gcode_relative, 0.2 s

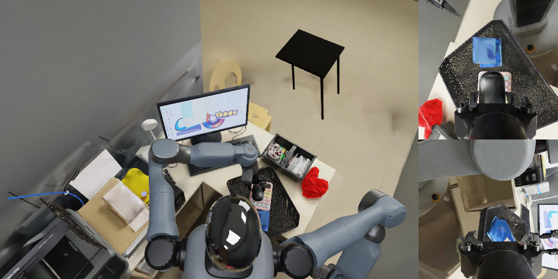R 104 -262 108, 55 64 -54, 45 32 84, 80. L 355 -165 157, -17 -29 -94, 15 94 -32, 60. Camera -118 44 1400, 52 3 -85, 5 -100 -1

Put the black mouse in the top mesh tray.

T1 G91 G1 X0.0 Y0.0 Z0.0 A0.0 B0.0 C0.0 S80.0
T2 G91 G1 X-0.5 Y0.5 Z-11.0 A0.0 B0.0 C0.0 S44.3
